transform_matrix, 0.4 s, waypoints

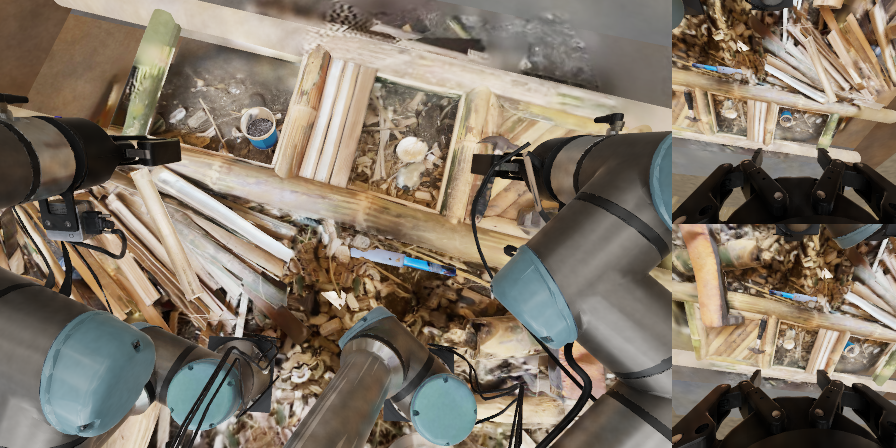R 385 -269 557, 43 2 -90, 1 100 3, 88. L 372 261 607, 50 -3 -87, 3 100 -2, 87. Camera 162 -29 1068, 23 3 -97, 5 -100 -2
right matrix: -0.905 0.010 0.426 0.385 0.021 1.000 0.023 -0.269 -0.425 0.030 -0.904 0.557; gripper: 0.088
left matrix: -0.865 0.028 0.500 0.372 0.015 0.999 -0.029 0.261 -0.501 -0.017 -0.865 0.607; gripper: 0.087

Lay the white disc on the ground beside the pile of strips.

right matrix: -0.952 -0.034 0.305 0.464 -0.029 0.999 0.022 -0.253 -0.305 0.012 -0.952 0.435
